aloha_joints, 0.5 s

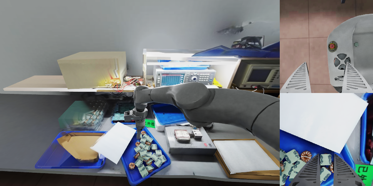R joints 33 11 -124 -35 47 -35 54, 590 37 29, 6 5 -100, 100 3 6, 43. L joints 99 5 -1 -118 0 63 -1, 88 273 -229, 10 5 -99, -7 -100 -6, 119. Base. Camera 47 25 675, 87 0 -50, 0 -100 0
[1.724, 0.094, -0.011, -2.053, 0.007, 1.101, -0.015, 0.99, 0.584, 0.186, -2.169, -0.615, 0.817, -0.618, 0.947, 0.36, 0.000, 0.000, 0.000]

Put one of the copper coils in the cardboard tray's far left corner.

[1.724, 0.094, -0.011, -2.053, 0.007, 1.101, -0.015, 0.99, 0.529, 0.209, -2.111, -0.528, 0.716, -0.601, 0.993, 0.24, 0.000, 0.000, 0.000]
